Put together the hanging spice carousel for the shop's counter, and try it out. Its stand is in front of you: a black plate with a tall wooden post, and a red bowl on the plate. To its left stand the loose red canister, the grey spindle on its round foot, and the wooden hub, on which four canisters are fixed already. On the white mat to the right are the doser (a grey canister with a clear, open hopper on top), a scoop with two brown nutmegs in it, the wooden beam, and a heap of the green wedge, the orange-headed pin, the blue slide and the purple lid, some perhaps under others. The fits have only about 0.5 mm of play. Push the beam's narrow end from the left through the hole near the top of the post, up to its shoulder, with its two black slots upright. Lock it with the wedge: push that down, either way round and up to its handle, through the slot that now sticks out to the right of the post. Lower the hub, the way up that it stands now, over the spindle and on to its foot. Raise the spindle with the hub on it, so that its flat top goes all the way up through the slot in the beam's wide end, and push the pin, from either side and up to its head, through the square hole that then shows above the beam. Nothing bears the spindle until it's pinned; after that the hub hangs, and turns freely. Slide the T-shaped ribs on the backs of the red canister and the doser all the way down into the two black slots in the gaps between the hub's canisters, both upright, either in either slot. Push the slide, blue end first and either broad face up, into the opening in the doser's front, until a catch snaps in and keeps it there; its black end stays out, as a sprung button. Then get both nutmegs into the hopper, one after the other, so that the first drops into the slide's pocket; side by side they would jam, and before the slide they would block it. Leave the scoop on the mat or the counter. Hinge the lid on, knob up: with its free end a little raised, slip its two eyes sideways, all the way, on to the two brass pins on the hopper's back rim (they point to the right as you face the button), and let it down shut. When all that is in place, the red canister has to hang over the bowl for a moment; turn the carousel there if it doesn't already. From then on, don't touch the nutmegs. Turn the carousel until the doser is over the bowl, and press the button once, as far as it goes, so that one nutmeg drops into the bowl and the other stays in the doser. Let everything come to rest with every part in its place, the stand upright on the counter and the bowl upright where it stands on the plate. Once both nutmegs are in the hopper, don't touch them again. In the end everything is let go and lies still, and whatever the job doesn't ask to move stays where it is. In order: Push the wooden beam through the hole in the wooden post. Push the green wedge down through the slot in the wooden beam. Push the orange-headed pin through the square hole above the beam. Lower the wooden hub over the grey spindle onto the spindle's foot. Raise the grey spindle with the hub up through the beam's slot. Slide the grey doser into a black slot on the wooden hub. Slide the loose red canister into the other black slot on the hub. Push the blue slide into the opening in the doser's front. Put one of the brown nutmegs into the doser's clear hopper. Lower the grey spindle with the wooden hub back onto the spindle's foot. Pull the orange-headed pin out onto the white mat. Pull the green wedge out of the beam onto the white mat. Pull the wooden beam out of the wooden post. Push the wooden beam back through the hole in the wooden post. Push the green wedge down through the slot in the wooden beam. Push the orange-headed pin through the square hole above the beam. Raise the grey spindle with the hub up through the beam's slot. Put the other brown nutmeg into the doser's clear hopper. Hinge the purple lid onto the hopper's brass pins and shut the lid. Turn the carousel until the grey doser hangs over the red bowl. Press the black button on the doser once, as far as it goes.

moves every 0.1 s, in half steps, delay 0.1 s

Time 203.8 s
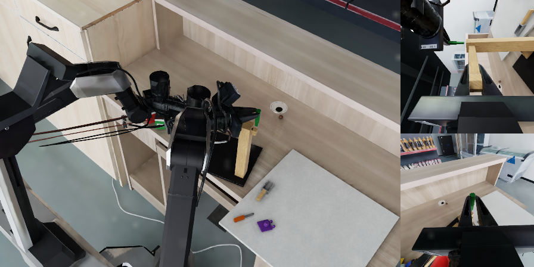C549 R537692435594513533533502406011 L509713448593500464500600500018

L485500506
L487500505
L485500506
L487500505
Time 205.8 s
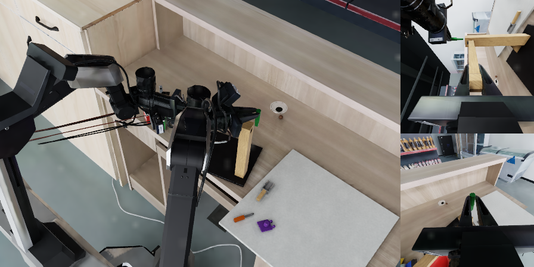C549 R537692435594513533533502406011 L499714453593501464499600500018

L491492506
L495492505
L499492502
L499492502
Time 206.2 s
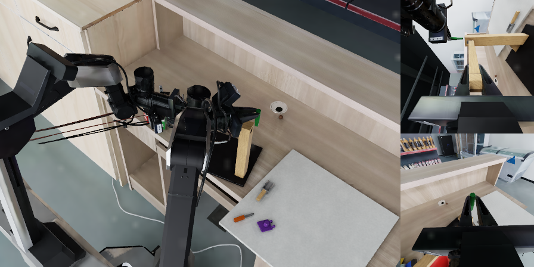C549 R537692435594513533533502406011 L498714454593501464499600500018

L499494502
L499494502
L499494502
L499496502
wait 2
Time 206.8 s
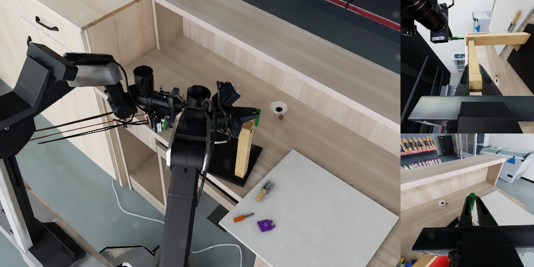C549 R537692435594513533533502406011 L498713454593500464500600501018

hold
R515510478489494507490 L484498496487504507490
R530518455481488513490 L469496491477506514490
R536528439476488518490 L469490493473508517490
R531532441474486521490 L480488493471508517490
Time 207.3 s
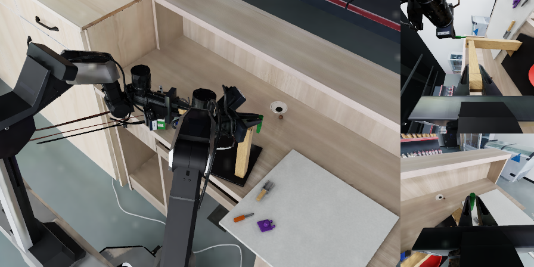C549 R541697430589524538541494409011 L493712453591502460492599488018

R521540445472484519490 L486490493472508519490
R519542446472484519490 L485494491470510520490
R522546447472484519490 L486492493470510520490
R522546447472484521490 L486492493470508520490
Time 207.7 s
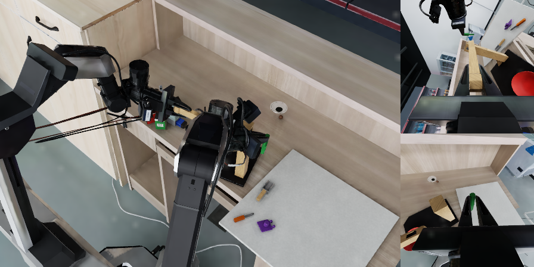C549 R544706421579544543554483418011 L490710451588505452477592468018

R522546447472484521490 L486490493470508520490
R521546445472484519490 L485492491470510520490
R524546447474486519490 L486492493470510520490
R524548449472486519490 L488492493472508519490
